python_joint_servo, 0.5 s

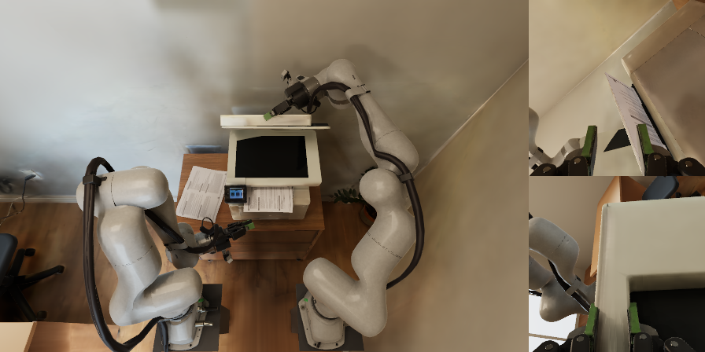R joints 139 -55 -113 -72 24 87 -37, 613 -52 526, -42 86 -28, 56 1 -83, 29. L joints 18 31 -14 -164 -107 93 -34, 299 16 214, 38 -93 0, 58 23 -78, 40. Camera -85 -31 1348, 48 -1 -88, 0 -100 1
right.servo_j([2.428, -0.967, -1.978, -1.248, 0.413, 1.518, -0.651])
right.gripper.move(0.029)
left.servo_j([0.313, 0.539, -0.245, -2.855, -1.874, 1.620, -0.592])
left.gripper.move(0.040)

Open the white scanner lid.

right.servo_j([2.413, -0.953, -1.973, -1.278, 0.405, 1.552, -0.694])
right.gripper.move(0.000)
left.servo_j([0.287, 0.659, -0.515, -2.867, -2.323, 1.580, -0.824])
